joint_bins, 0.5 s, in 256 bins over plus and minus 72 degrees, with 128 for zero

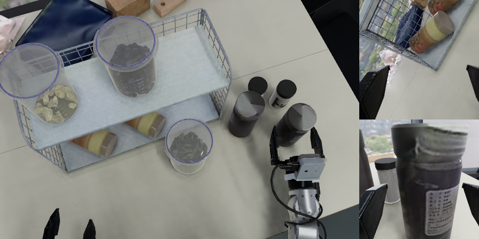R joints 7 -10 -25 -4 18 -10 9, 282 -316 87, 95 -29 8, -29 -96 -2, 78. L joints 26 34 15 -35 16 -7 -22, 246 187 117, 92 -32 -21, -35 -49 -80, 79. Camera 128 7 846, 32 -11 -94, -32 -95 0

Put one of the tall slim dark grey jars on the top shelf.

126 127 128 130 128 128 128 255 128 128 128 128 128 128 128 255
